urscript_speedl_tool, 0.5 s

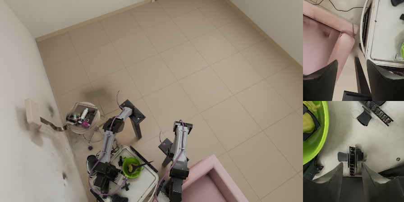R -238 1300 41, 44 87 -24, -43 -3 -90, 30. L 71 1097 -58, -38 76 -53, -83 -3 56, 48. Camera 1342, 0 91 42, 100 0 0

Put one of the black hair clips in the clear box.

speedl(in_tool([0.001, 0.000, 0.000, 0.00, 0.00, 0.00]), a=5) # right
rq_move(168) # right
speedl(in_tool([0.000, 0.000, 0.000, 0.00, 0.00, 0.00]), a=5) # left
rq_move(113) # left
